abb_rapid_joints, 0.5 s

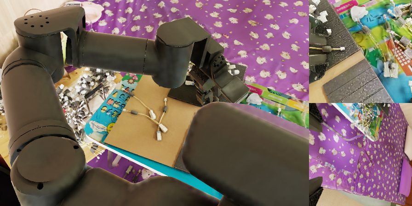R joints 48 -30 -85 -147 -51 64 55, 265 -424 158, 72 36 -60, 42 -91 -3, 82. L joints 95 128 88 -120 -6 40 -64, 493 141 30, 30 -16 -94, -83 45 -34, 19. Camera -73 44 722, 54 28 -80, 46 -89 0
T_ROB_R: MoveAbsJ [48.2,-30.4,-85.4,-147.4,-50.8,64.0,54.9], vmax, fine, tool0;
T_ROB_R: g_MoveTo 82.4;
T_ROB_L: MoveAbsJ [95.0,127.6,88.4,-120.1,-6.1,40.4,-64.2], vmax, fine, tool0;
T_ROB_L: g_MoveTo 19.2;

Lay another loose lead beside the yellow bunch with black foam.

T_ROB_L: MoveAbsJ [93.3,125.8,89.4,-122.5,-5.3,40.7,-65.9], vmax, fine, tool0;
T_ROB_L: g_MoveTo 27.9;
